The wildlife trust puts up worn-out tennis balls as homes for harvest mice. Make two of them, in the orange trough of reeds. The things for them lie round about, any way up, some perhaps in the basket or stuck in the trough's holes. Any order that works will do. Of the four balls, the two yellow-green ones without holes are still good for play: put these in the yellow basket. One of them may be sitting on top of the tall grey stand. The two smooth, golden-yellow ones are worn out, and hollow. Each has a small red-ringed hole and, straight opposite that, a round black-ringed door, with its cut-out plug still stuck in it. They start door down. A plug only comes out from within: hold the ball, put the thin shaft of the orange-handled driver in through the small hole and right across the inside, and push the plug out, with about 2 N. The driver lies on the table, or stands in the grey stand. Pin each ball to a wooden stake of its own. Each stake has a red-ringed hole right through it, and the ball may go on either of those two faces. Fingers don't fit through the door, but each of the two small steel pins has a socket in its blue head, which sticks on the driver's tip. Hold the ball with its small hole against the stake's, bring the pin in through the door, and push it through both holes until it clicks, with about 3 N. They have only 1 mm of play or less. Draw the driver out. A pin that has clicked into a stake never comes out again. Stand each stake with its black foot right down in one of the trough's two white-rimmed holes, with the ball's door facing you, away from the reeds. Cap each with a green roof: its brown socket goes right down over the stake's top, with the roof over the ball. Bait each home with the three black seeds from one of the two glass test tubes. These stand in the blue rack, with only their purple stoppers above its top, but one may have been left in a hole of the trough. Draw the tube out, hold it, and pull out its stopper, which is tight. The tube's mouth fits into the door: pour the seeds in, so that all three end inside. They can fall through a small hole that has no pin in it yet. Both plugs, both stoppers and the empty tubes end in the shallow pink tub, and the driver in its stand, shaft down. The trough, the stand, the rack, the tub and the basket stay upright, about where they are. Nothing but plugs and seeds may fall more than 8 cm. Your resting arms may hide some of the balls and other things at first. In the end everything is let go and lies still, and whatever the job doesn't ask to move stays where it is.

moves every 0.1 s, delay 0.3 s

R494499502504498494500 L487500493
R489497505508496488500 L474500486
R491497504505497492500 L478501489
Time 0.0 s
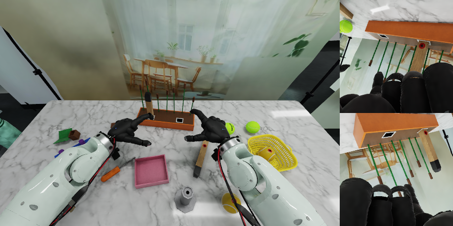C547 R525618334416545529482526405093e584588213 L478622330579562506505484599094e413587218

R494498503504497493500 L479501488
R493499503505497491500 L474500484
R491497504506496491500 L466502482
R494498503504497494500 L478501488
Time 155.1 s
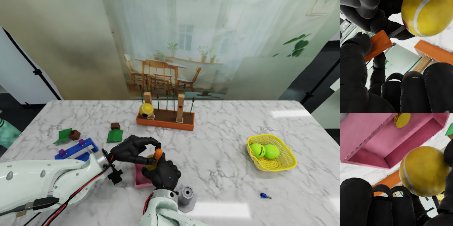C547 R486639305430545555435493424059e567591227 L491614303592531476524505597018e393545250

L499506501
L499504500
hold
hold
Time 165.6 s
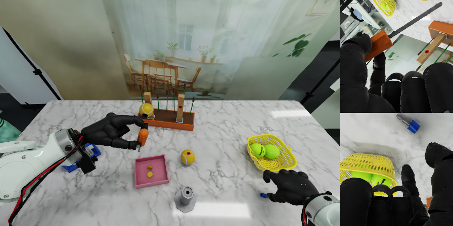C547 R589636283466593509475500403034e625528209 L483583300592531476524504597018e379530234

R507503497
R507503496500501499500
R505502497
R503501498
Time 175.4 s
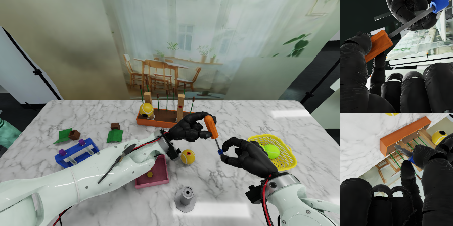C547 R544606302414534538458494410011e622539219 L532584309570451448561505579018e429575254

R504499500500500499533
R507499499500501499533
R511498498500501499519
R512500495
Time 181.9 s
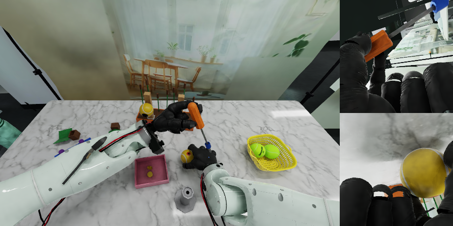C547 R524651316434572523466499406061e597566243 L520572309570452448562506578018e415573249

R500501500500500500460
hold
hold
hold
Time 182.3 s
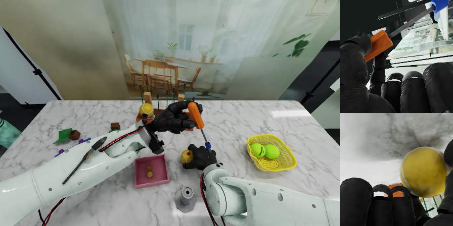C547 R524651316434572523466500406060e597566243 L520572309570452448562506578018e414572249

hold
L499504497507499505490
L498508494513499510490
L495508494514500512490
L496507494515500512490
L496507494516499511490
L496507494516499510490
R501486499 L496508494516500509490
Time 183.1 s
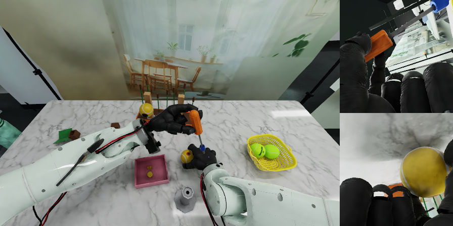C547 R524651316434572523466500406060e597566243 L520576306576472442561501579018e411570249

R501471500 L496507494516500509490
R500466504494500504490 L495507494516501508490
R500470505488501507490 L495507494517501508490
R502472508486502507490 L496506494518501507490e495500495
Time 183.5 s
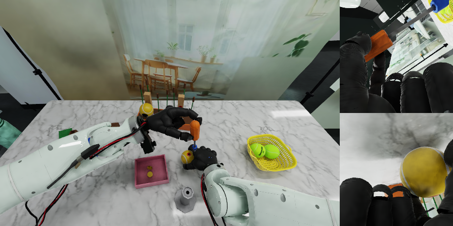C547 R524648315435572522466499406060e599565243 L519580303579499438561491578018e408567249

R502473508486502507490 L496506494517501506490e496501495
R503473509486502507490 L496507494517502505490
R503475508486502508490 L496507493517503506490
R503475509486502508490 L497506493517503505490
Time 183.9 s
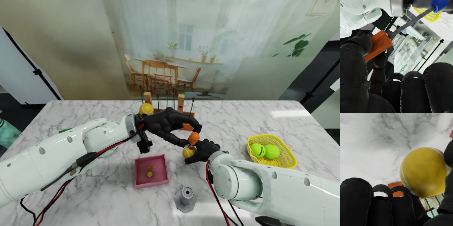C547 R525639315429570509466477409060e604557244 L517583300576525440565479573018e405566248

R504476509485502507490 L497506493518503504490
R505476511486502507490 L496507493518504504490
R506476511486502507490 L496507493517505504490
R507477510486502507490 L496507493517506504490
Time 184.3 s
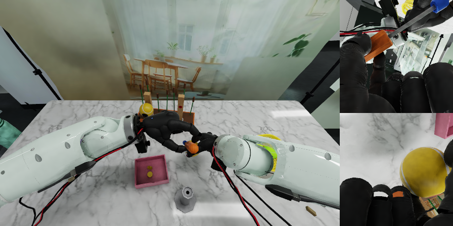C547 R526631315422562494468451419060e607551246 L516587297571546447570466563018e404566247

R507477510486502507490 L497507493517506503490
R506477510485502507490 L497507493517507503490
R505478510485503507490 L497507493516508503490
R505478510485503507490e493498509 L497507493516508503490
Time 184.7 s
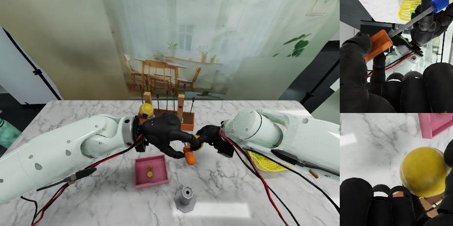C547 R528623317416551482472430434060e607546248 L515591294563564456577456547018e403565247

R505479509485502507490 L498506494516508503490
R505479510486503507490 L498506493515510503490e499488510
R506480509485503507490 L498507493515510504490e499486512
R506480508485502507490 L496509495516510505490
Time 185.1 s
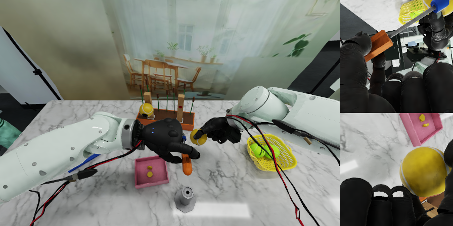C547 R530616318411536473479413455060e605544252 L514595291555577468583451526018e403564248

R506481508484502507490 L497508494515511504490
R505481508484503507490 L499504497508506502490
R506481508485503506490
R504489506492501503490 L499504498506506502490e501489509
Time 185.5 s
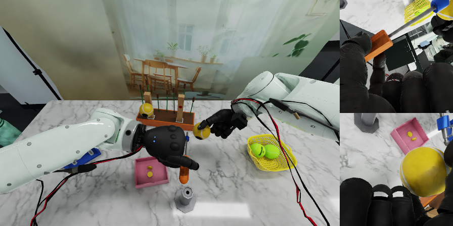C547 R531608320407518469488403478060e600542257 L513599288546586479588453501018e403561251

R502496505 L498508495512511504490e502485513
R500499502 L497509496514512506490
R500498502 L498509496513512505490
R499498501 L501510498511511504490
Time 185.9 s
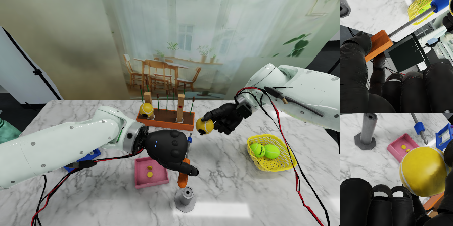C547 R533603322405507469495400495060e594541262 L513600286542589484589456488018e404558253

L502512501508509504490
L501509502505505503490
L502503505
L502500507
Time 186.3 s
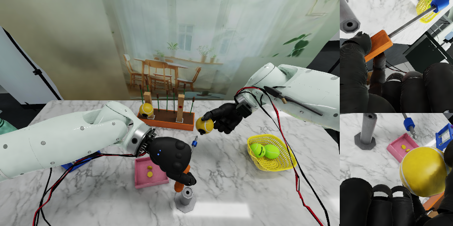C547 R533602322405507469495400495060e594541263 L512605284534594494588466466018e406555258

L503499508e506493507
L503500508e506492508
L502500508
L502500508
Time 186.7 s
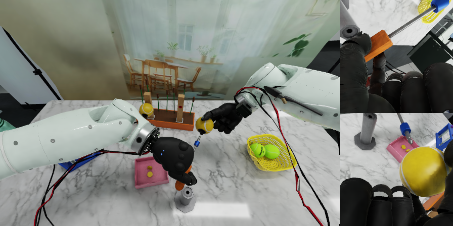C547 R533602322405507469495400495060e594541263 L514606286532595496587469463018e409554260

L501500505
L500500503
hold
hold
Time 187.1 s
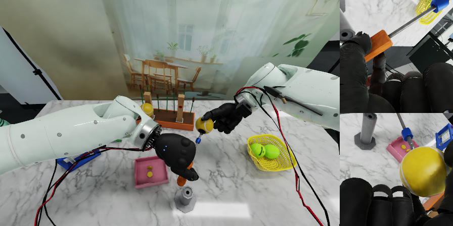C547 R533602322405507469495400495060e594541263 L515606289532595496587469463018e411552262

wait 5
L500499501499500501490
L500497503498500502490
L501495504498500502490
L501496504497500501490
L502497505
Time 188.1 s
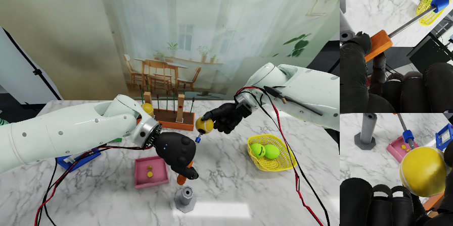C547 R533602322405507469495400495060e594541263 L515606289531595495588470463018e412552263

L503499507e506492506
L503499506e505491506
L502500506
L503499506
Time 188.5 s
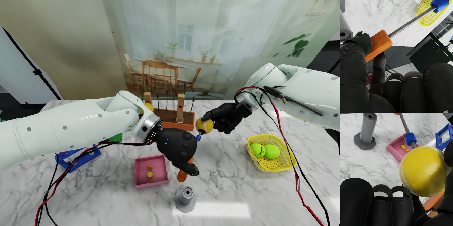C547 R533602322405507469495400495060e594541263 L515604291530595492588469464018e414551264

L503499505
L502500505
L503500506
L502500504
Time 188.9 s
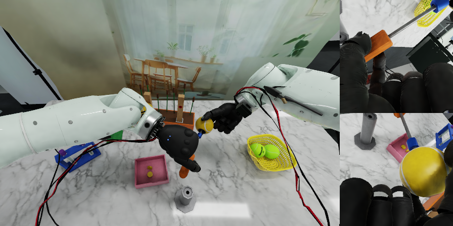C547 R533602322405507469495400495060e594541263 L517604293530595492588469464018e416549266

L502499504
L502500506e506492505
L502500505e505492505
L502500506
